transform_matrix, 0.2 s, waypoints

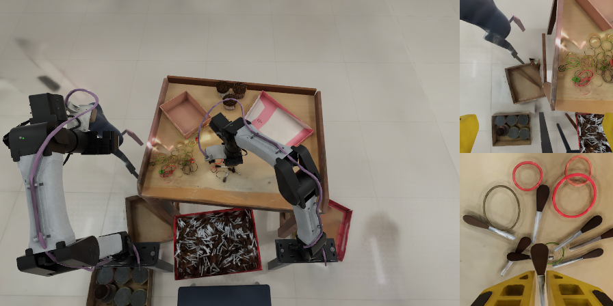R 328 -51 58, 6 4 -100, 99 11 6, 8. L 272 346 306, 47 -3 -88, -1 -100 2, 94. Camera -107 -20 970, 46 -3 -89, -2 -100 2
right matrix: -0.114 0.992 0.060 0.328 0.993 0.111 0.045 -0.051 0.037 0.065 -0.997 0.058; gripper: 0.008
left matrix: 0.881 -0.014 0.472 0.272 -0.002 -1.000 -0.027 0.346 0.472 0.023 -0.881 0.306; gripper: 0.094

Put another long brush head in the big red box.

right matrix: -0.116 0.989 0.093 0.332 0.991 0.109 0.082 -0.048 0.071 0.102 -0.992 0.075; gripper: 0.000
left matrix: 0.881 -0.014 0.472 0.272 -0.002 -1.000 -0.028 0.346 0.472 0.023 -0.881 0.306
